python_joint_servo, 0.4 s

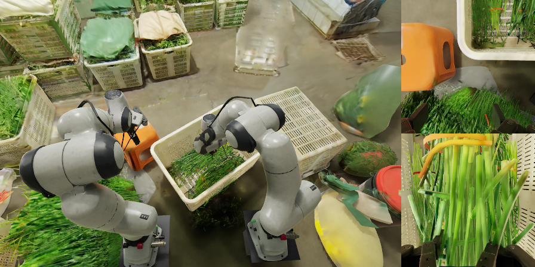R joints 30 38 -2 -124 4 160 81, 478 -53 -56, -2 -2 -100, -83 -56 3, 54. L joints -12 -5 20 -145 5 140 60, 456 368 170, 1 1 -100, -83 -55 -2, 87. Camera -186 37 1144, 56 -3 -83, -6 -100 0
right.servo_j([0.532, 0.659, -0.031, -2.170, 0.078, 2.801, 1.410])
right.gripper.move(0.054)
left.servo_j([-0.203, -0.093, 0.344, -2.530, 0.083, 2.452, 1.054])
left.gripper.move(0.087)

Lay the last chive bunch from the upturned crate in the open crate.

right.servo_j([0.516, 0.848, -0.016, -2.068, 0.085, 2.891, 1.416])
right.gripper.move(0.013)
left.servo_j([-0.178, -0.145, 0.374, -2.554, 0.098, 2.418, 1.115])
left.gripper.move(0.088)
